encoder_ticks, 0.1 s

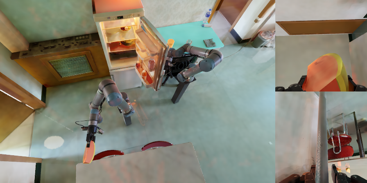R joints 103 -113 140 -77 -42 -137, 68 -91 179, -59 64 -50, -74 -67 1, 33. L joints 180 -77 135 -235 -25 -90, -372 872 337, -91 42 -2, 0 -6 -100, 76. Camera -668 588 1579, 42 -20 -88, -43 -90 0
3223,764,3638,1173,1576,487,33,4096,1177,3586,-625,1762,1025,76

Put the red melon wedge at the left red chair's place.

3223,764,3638,1173,1576,487,33,4311,1261,3536,-636,1568,1037,75
